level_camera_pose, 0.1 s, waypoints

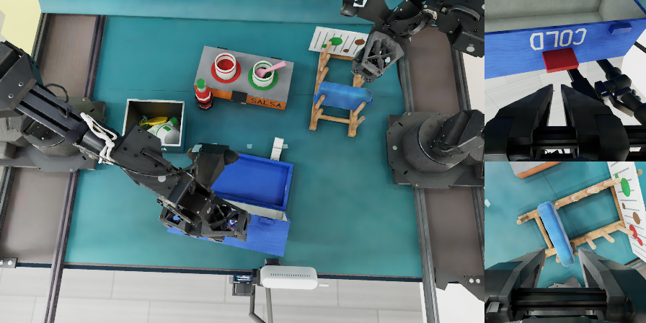R 262 631 398, -21 97 14, 54 0 84, 39. L -40 650 37, 24 94 -23, 94 -28 -18, 8. Camera 836, 1 96 26, 100 -1 0
R565658350479597514554500584039 L490663259524594477594472482008

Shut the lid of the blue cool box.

R565658350479597514554500584040 L491666258524594477594472482007
